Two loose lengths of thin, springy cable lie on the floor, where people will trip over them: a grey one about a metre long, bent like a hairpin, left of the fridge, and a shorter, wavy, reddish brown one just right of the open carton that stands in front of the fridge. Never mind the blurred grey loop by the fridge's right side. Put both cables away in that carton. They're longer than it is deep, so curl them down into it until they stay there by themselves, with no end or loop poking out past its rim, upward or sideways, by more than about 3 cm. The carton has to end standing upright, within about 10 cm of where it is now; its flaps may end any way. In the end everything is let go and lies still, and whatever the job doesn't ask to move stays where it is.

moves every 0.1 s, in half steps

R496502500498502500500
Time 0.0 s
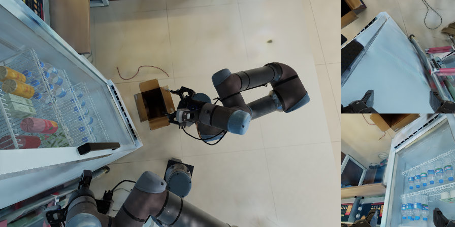C582 R498683287422552535464508407087 L417679206453587514474502403088

R482510500496508498500
R460520501490518496500
R432538503484528492500
R404556513478542488500
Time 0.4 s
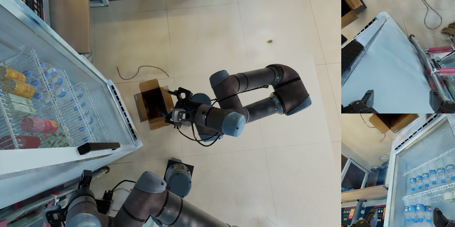C582 R494685287425554538458506409087 L417679206453587514474502403088

R378578526470554486500
R357602548464568483500
R345630574458580483500
R341656606452592485500
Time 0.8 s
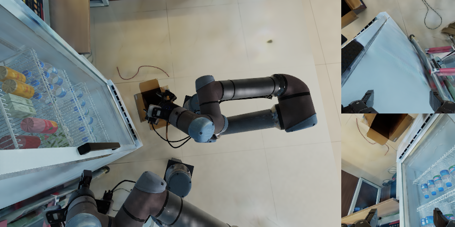C582 R478696292440565547436497423087 L417679206453587514474502403088

R379630592462574489500
R388650618460580489500
R402672643456590491500
R414706675450604491500
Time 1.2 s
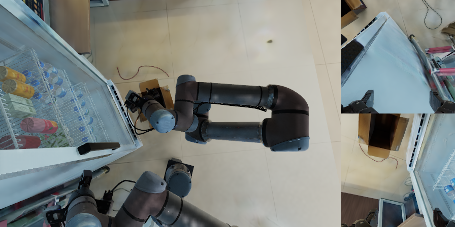C582 R463714305461576552414490451087 L417679206453587514474502403088

R438670647460586495500
R462690665456594497500
R490708676454602499500
R500668640464582499500
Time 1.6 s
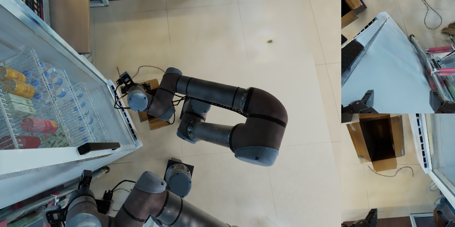C582 R456737325483586548401486491087 L417679206453587514474502403088

R522688650460594499500
R546702653460600501500
R544662619468582502500
R564678621466590502500
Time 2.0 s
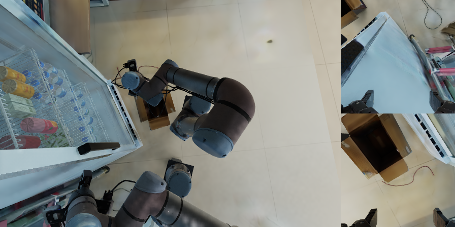C582 R460759343499593537406487530087 L417679206453587514474502403088

R582684611464594503500
R599694605462602503500
R609694594462604505500
R609680576466598506500
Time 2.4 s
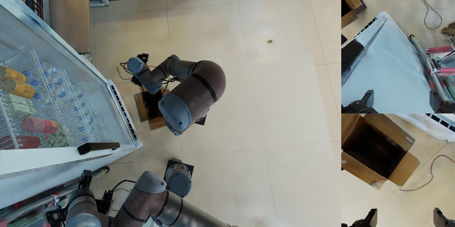C582 R470781356510597521426493566087 L417679206453587514474502403088

R601656555470586506500
R583626537476570504500
R562590523482552502500
R540558513490534502500
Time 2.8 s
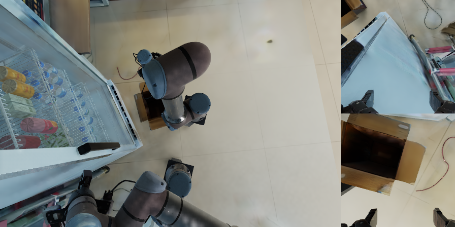C582 R481797361513599507450500586087 L417679206453587514474502403088

R524534506494520500500
R512518502496510500500
R506508500
R502504500
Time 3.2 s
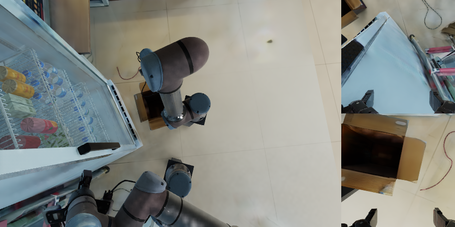C582 R483800362513599504455502589087 L417679206453587514474502403088

hold
hold
R498502506
R492508526
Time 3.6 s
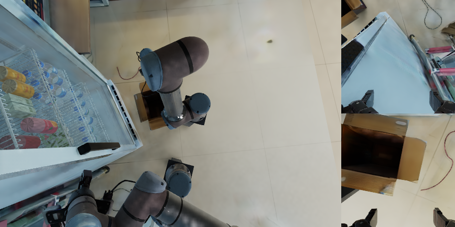C582 R483800362513599504455503589087 L417679206453587514474502403088

R483516556500502502500
R475530592
R466548630500504504500
R462568667500506504500
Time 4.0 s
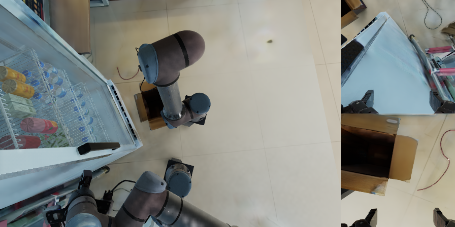C582 R480804372512599503456502590087 L417679206453587514474502403088

R459594697500508506500
R463620724498510506500
R474602678498508504500
R481624690498508504500
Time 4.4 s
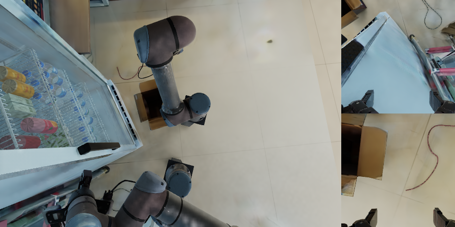C582 R476815396510599502460502592087 L417679206453587514474502403088

R489652698498510504500
R494626658500508504500
R504658672500508506500
R516690678500510506500
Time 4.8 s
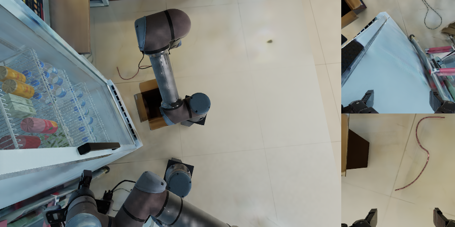C582 R475832417508600501463502593087 L417679206453587514474502403088

R516656642500508504500
R528690650500508506500
R540718647500510506500
R534678614500508504500
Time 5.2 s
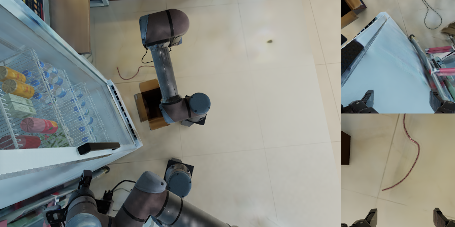C582 R478855435506600501467501594087 L417679206453587514474502403088

R546706613500508506500
R555726603500508506500
R547682577500506504500
R555704569500508504500
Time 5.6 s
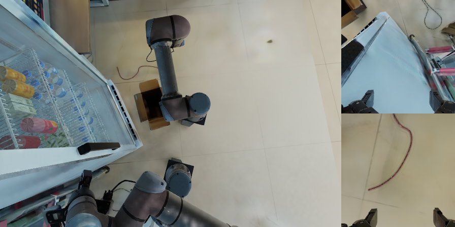C582 R483879448504600500470501595087 L417679206453587514474502403088

R561712555500508504500
R567726543500510506500
R572728531500510506500
R568714515500508506500
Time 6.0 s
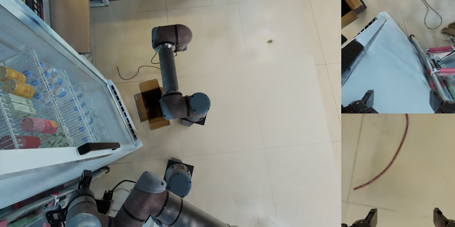C582 R491905454502600500474501597087 L417679206453587514474502403088

R562688503500508504500
R550652497500506504500
R536610493
R522570494
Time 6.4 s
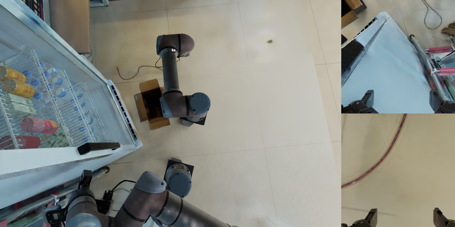C582 R498925454500600500477500597087 L417679206453587514474502403088

R512540496
R506520498
R502508498
hold
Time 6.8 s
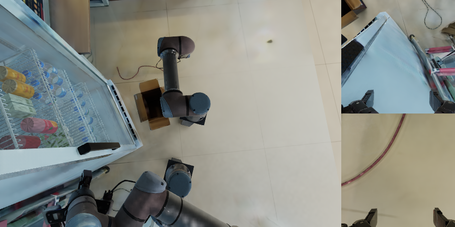C582 R499928453500600500478500597087 L417679206453587514474502403088

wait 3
R500502498500502500500
R498506490500510500500
R494512478500522500500
R493520464500536500500
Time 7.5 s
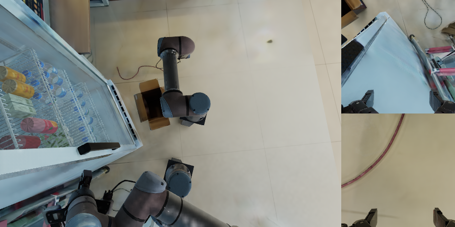C582 R499929453500600500481500598087 L417679206453587514474502403088

R487528450500548500500
R485534438500562500500
R483540428500572500500
R483542420500580500500
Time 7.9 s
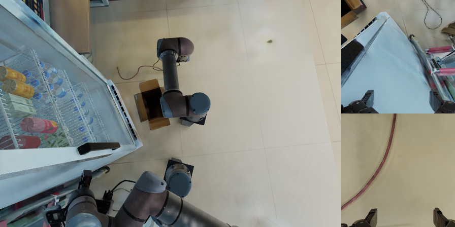C582 R497933446500600500505500600087 L417679206453587514474502403088

R483544414500586500500
R483542410500588500500
R483540410500588500500
R485538412500584500500
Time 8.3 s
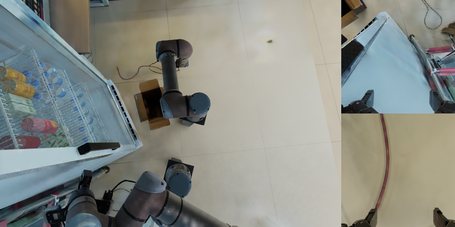C582 R495938435500600500540500592087 L417679206453587514474502403088

R487534418500578500500
R489528428500568500500
R491522440500556500500
R495516456500542500500
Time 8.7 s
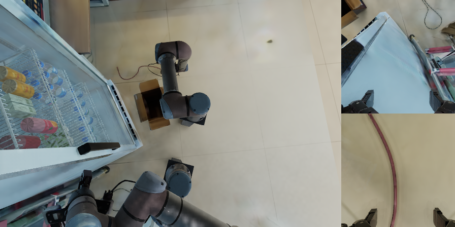C582 R494941426500600500565500576087 L417679206453587514474502403088

R496510472500526500500
R498506484500516500500
R498504492500508500500
R498502496
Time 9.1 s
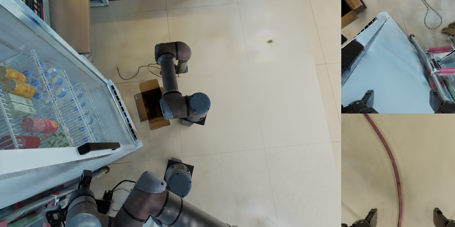C582 R493942424500600500571500570087 L417679206453587514474502403088

hold
hold
hold
hold
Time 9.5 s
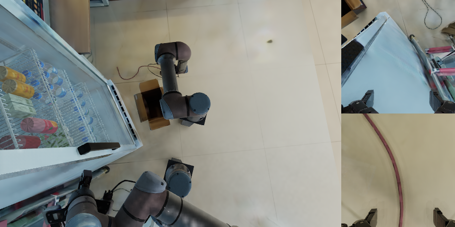C582 R493942424500600500572500570087 L417679206453587514474502403088

hold
R500500500498500500460
R500502498498500500460
R500504498498500500460
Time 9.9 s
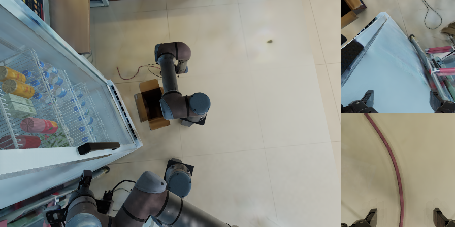C582 R493943423500600500572500570081 L417679206453587514474502403088

R498504500
R496504500500500500460
R496504498500500500468
R496504498502500500481
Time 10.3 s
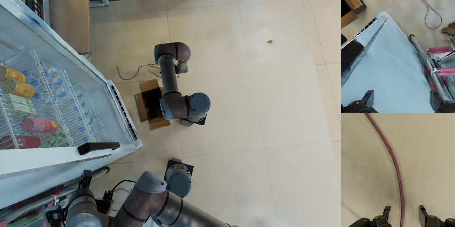C582 R493943423500600499572501570042 L417679206453587514474502403088

R496504498502500500482
R498504500502500500491
R498504500
R500504500
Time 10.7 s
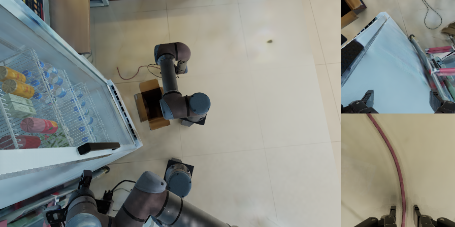C582 R493943423500600500571500570029 L417679206453587514474502403088

R500504502
R500504502
R500504502
R500504502
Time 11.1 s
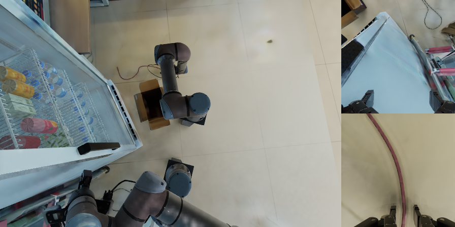C582 R493944423500600500571500570029 L417679206453587514474502403088

hold
R500504500
hold
R500504500
hold
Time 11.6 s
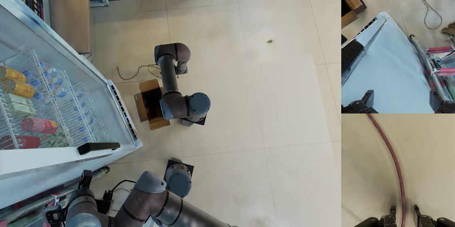C582 R493945423500600500571500570029 L417679206453587514474502403088

R500504500
R500504500
R500504500
R500504500
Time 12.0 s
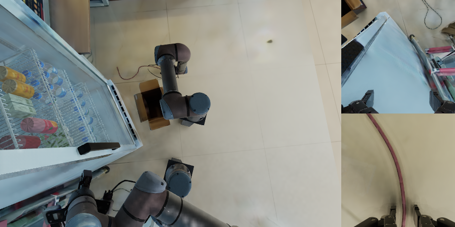C582 R493945423500600500571500570029 L417679206453587514474502403088

R500504500
R500504500
R500504500
R500504500
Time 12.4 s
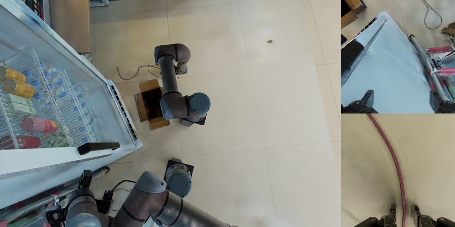C582 R493946423500600500571500570029 L417679206453587514474502403088

hold
R500500500
hold
R500498498
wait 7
R500496502
R500494502
R500494502
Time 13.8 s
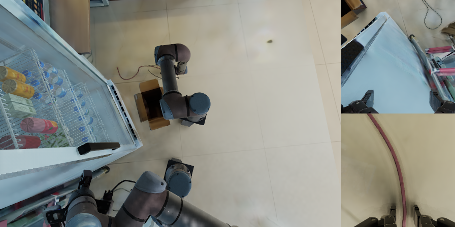C582 R493946422500600500572500570029 L417679206453587514474502403088

R500492502
R500492504
R500492506
R500494506
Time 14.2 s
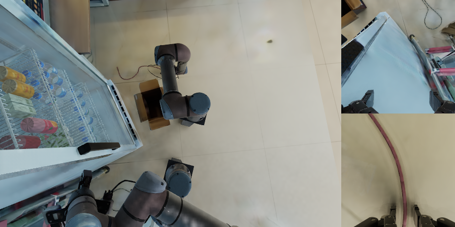C582 R493945422500600500572500570029 L417679206453587514474502403088

R500494506
R500496504
R500496504
hold
R500500502500500500484
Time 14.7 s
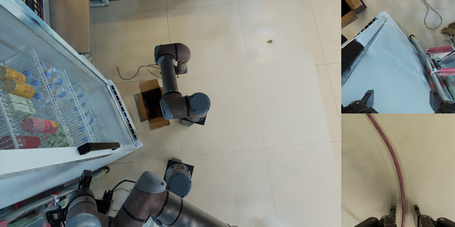C582 R493945423500600500572500570029 L417679206453587514474502403088

R500500500500500500484
R500502498500500500484
R500502498
R500502498500500500495
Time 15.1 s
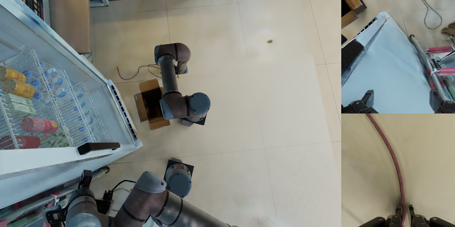C582 R493945423500600500572500570013 L417679206453587514474502403088

hold
hold
hold
hold
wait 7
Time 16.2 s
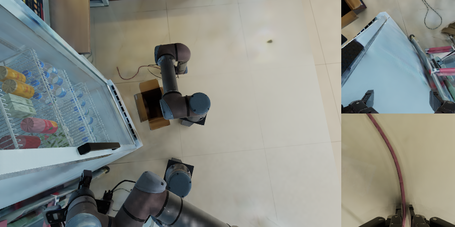C582 R493945423500600500572500570013 L417679206453587514474502403088

R500498502500500500486
R500498502500500500486
R500498502500500500486
hold
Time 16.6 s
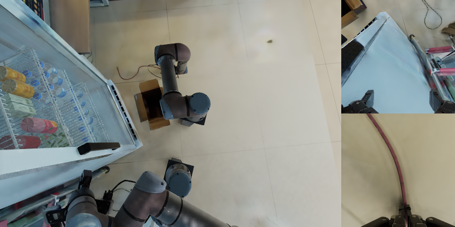C582 R493945423500600500572500570004 L417679206453587514474502403088

R500498502500500500495
R500498502500500500495
R500498502500500500495
R500500502
R500500500
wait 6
R500474500
R500448500
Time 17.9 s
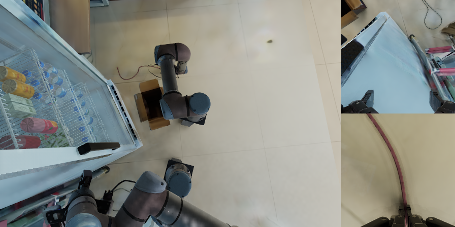C582 R493944423500600500572500570005 L417679206453587514474502403088

R500406504500494498495
R500372508500490498495
R500344508500484496495
R498324508498480496495
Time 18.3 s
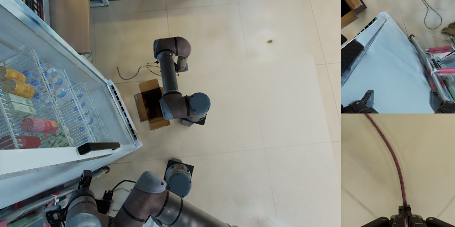C582 R493931423501600500569500572005 L417679206453587514474502403088

R498312508498478496495
R498354506498482496495
R498350506498482496495
R498346506498480496495
